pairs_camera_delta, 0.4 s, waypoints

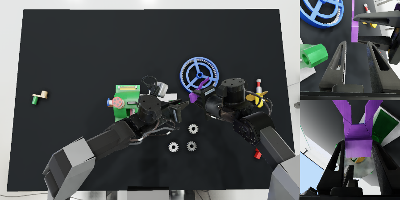R 162 -11 703, -46 -29 84, 26 86 44, 34. L 112 9 676, 77 -37 53, 62 22 -75, 26. Camera 853, 0 -14 -99

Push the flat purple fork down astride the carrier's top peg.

R: position x=-2 y=-1 z=-5 rotation rx=+0.5 ry=-0.4 rz=+0.1 grip=-34 | L: position x=+14 y=-5 z=+11 rotation rx=-1.0 ry=+1.0 rz=+0.6 grip=-1
